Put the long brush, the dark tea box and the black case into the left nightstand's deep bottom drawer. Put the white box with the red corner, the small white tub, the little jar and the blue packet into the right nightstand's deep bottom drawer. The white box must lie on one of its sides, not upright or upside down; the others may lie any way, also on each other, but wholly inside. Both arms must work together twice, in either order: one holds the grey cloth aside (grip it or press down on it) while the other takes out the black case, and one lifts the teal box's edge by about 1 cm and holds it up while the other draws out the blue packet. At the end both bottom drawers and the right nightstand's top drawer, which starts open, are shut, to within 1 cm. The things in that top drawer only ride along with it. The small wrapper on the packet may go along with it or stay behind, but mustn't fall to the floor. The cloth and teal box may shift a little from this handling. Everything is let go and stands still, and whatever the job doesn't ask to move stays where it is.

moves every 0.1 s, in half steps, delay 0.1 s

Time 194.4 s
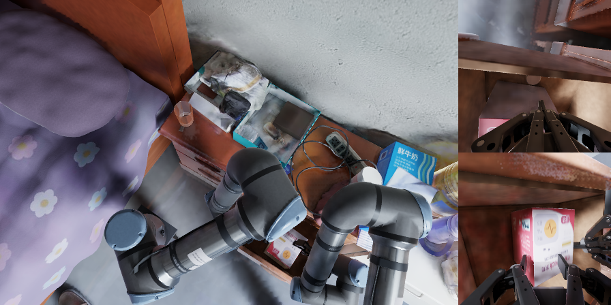C569 R572830273456584532433446551058 L549833291534594506532482593000

R510440493 L482434502
R508452495 L487450499
R504470495 L493470500
R502484496 L497484499
R502492499 L498492501
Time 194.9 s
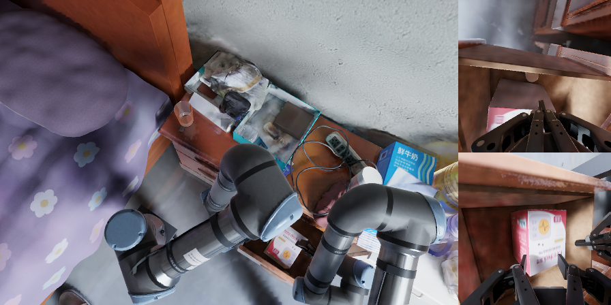C569 R573823272456584532433446551058 L547826291535594506532482593000

R500496500 L500494500
hold
hold
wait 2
R498460494 L494464494502502499540
R498424489 L488430489502502499540
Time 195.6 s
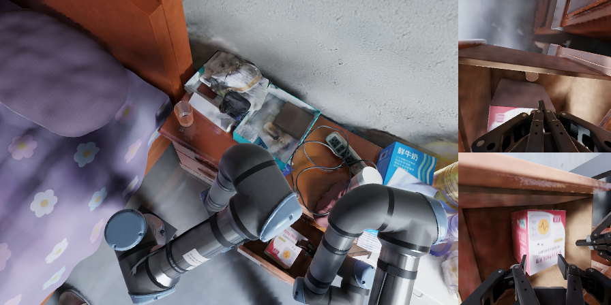C569 R573822272456584532433446551058 L546825291535594506532482593000

R497382481 L479390483500500500540
R496352476 L473362477500500500540
R499334469500502500500 L471342474500500500540
R502324466498506501500 L468332473499500503540
R514324455494516502500 L474326479499498506540
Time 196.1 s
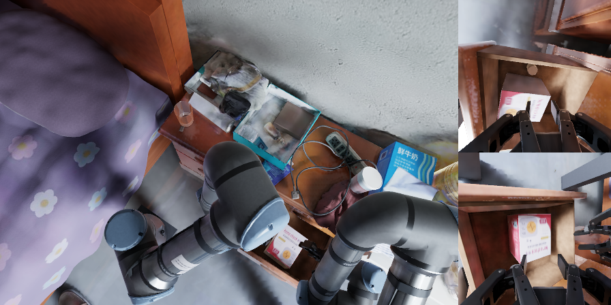C569 R573805269456584532433446551058 L544808289535594506532482593041

R527326449488526503500 L477324484497498509540
R540334441482538502500 L482322490494496513537
R553342435478548502500 L485320495493496514523
R561348432475554502500 L488318500492496517510
R548388445481542503500 L491360501494496513508
